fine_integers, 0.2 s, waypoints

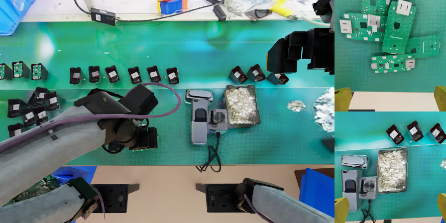R 274 -275 306, 47 -1 -89, -2 -100 0, 94. L 161 97 66, 0 -2 -100, 7 -100 2, 86. Camera 57 -3 561, 40 0 -92, 0 -100 0
27400,-27455,30569,30439,-244,7516,9440,16085,9678,6625,31148,1142,-91,8569

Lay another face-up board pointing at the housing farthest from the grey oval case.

27397,-27453,30574,30439,-243,7516,9440,15690,9902,4432,31391,1691,-347,8596
